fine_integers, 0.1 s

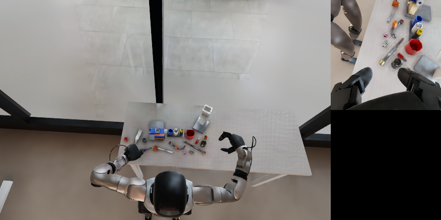R 289 -282 190, 0 64 -77, 97 19 16, 41, tips -13 58 129, -14 108 127, -47 42 59. L 241 217 67, 35 16 -92, 41 -91 0, 23, tips 6 68 124, 7 98 130, 45 42 56. Camera -99 14 1254, 48 3 -88, 6 -100 1
28936,-28186,18969,-16059,-20683,-7461,4114,-1284,5788,12921,-1429,10755,12706,-4739,4195,5903,24132,21652,6732,-29278,-6346,-5931,2332,612,6840,12368,720,9850,13019,4507,4182,5558

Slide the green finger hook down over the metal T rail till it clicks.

28921,-28174,18950,-16042,-20703,-7446,3903,-1285,5783,12921,-1429,10755,12706,-4739,4195,5902,24960,21930,6962,-30102,-6726,-3268,3041,600,6888,12356,708,9802,13003,4507,4183,5554
